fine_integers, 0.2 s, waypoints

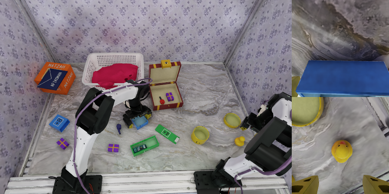R 179 -476 113, 0 0 -100, -65 -76 0, 49. L 296 39 14, -24 -13 -96, 53 -85 -2, 89. Camera -122 35 848, 57 -4 -82, -4 -100 2
17933,-47559,11289,-29431,10878,-41,4862,29604,3862,1392,29395,8434,-4198,8888

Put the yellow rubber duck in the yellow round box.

17933,-47558,11289,-29431,10878,-41,4780,29806,3916,2692,29309,8346,-4143,8916
